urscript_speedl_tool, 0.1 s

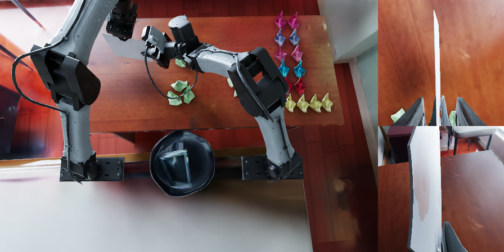R -134 742 402, -89 43 15, 17 0 99, 8. L -186 647 413, -20 98 5, 18 -1 98, 28. Camera 867, 3 98 18, 100 -3 0

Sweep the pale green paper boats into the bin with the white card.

speedl(in_tool([0.000, 0.000, 0.000, 0.00, 0.00, 0.00]), a=5) # right
rq_move(255) # right
speedl(in_tool([0.003, 0.003, -0.002, 0.00, 0.00, 0.00]), a=5) # left
rq_move(178) # left
